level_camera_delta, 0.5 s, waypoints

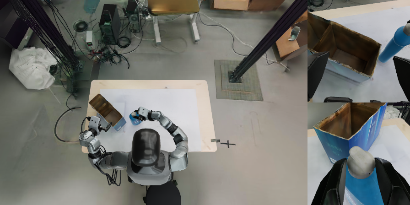R -108 991 306, -90 39 18, 21 2 98, 32. L -281 934 247, 35 57 74, 92 -6 -38, 82. Camera 1191, 1 93 37, 100 -2 0

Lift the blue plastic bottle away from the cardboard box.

R605498552501573500468 L500500500
